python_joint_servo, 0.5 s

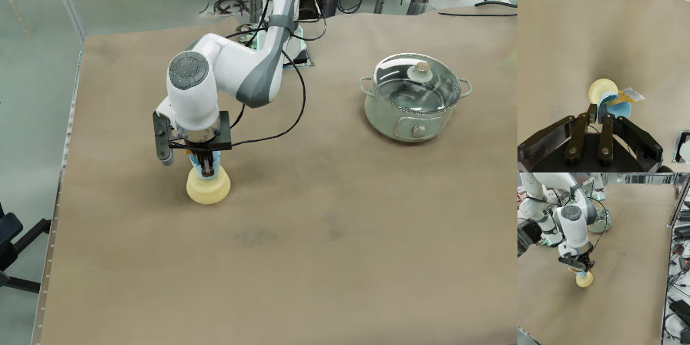R joints 10 28 -39 -106 16 121 51, 534 -268 129, -14 0 -99, -99 -7 14, 3. Camera 1159 -229 989, -57 8 -82, 14 99 0
arm.servo_j([0.169, 0.497, -0.680, -1.854, 0.272, 2.107, 0.890])
arm.gripper.move(0.003)

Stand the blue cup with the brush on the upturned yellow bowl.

arm.servo_j([0.170, 0.505, -0.678, -1.871, 0.280, 2.154, 0.885])
arm.gripper.move(0.000)
